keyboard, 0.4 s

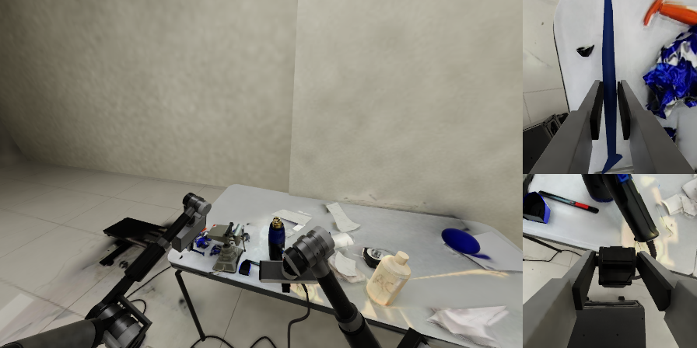R 64 557 368, 3 88 47, 100 -1 -5, 33. L -339 644 574, -23 97 12, 40 -2 92, 11. Base. Camera 696, -1 44 90, 100 3 0

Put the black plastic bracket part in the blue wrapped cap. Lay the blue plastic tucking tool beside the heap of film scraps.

R> d1 r2 w2 x10 L> d5 f33 w4 x11
